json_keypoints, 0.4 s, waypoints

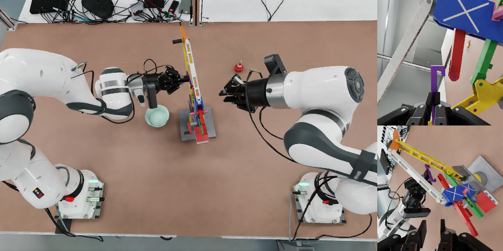R 235 -86 429, 33 61 -72, -44 -57 -69, 26. L 410 48 267, 20 -97 -10, -31 3 -95, 8. Camera -124 9 1060, 38 3 -93, 2 -100 -3
{"right": {"points": [195.0, -159.4, 515.5, 245.2, -73.2, 444.9, 225.0, -99.3, 413.5]}, "left": {"points": [385.4, 164.7, 278.6, 405.6, 48.3, 253.8, 414.1, 47.4, 280.3]}}

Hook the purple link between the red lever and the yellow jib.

{"right": {"points": [194.9, -159.2, 515.2, 244.9, -73.0, 444.6, 224.7, -99.3, 413.0]}, "left": {"points": [389.7, 152.8, 282.1, 404.7, 36.8, 253.7, 411.5, 34.8, 272.4]}}
